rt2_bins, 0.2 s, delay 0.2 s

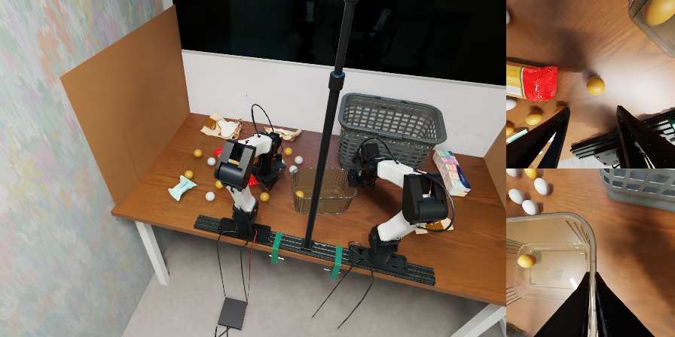R 282 -136 122, 47 25 -85, 27 -95 -13, 7. L 200 216 104, 12 3 -99, -61 -79 -9, 60. Camera -691 41 1022, 71 18 -68, 25 -97 0

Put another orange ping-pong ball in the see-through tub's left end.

0 128 128 128 128 128 128 255 128 129 124 128 129 128 100
